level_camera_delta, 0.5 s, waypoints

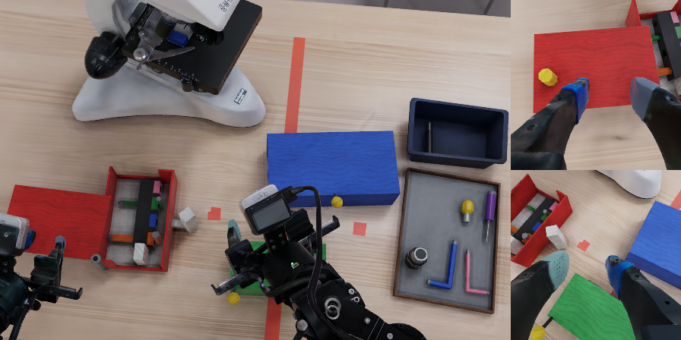R -8 751 215, -41 62 67, 87 4 50, 35. L -276 792 200, 16 64 75, 98 0 -21, 33. Camera 890, 0 94 35, 100 0 0

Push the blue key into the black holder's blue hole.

R578511485490522497499 L575516492493489500501
